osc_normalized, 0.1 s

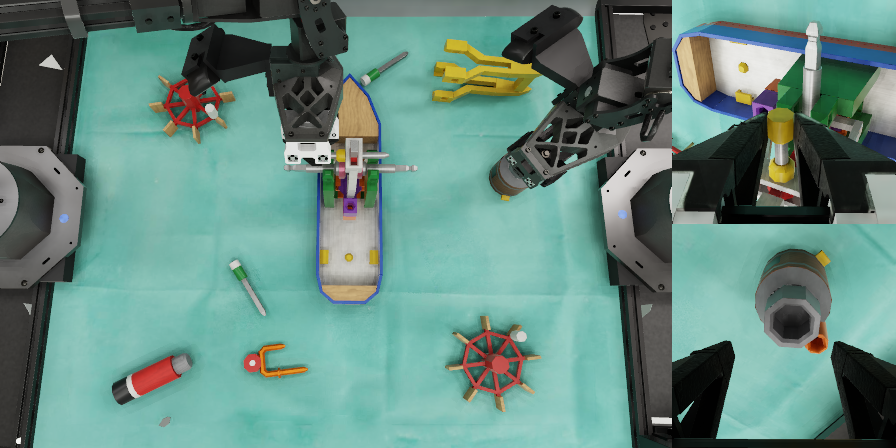R 65 -248 123, 2 8 -100, 60 -80 -5, 53. L 59 34 147, -40 1 -92, 92 1 -40, 13. Camera -133 2 687, 19 1 -98, 1 -100 -1

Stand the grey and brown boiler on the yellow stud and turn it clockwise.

[0.000, -0.005, -0.001, -0.027, 0.006, -0.010, -0.68, 0.000, 0.000, 0.000, 0.000, 0.000, 0.000, 1.00]
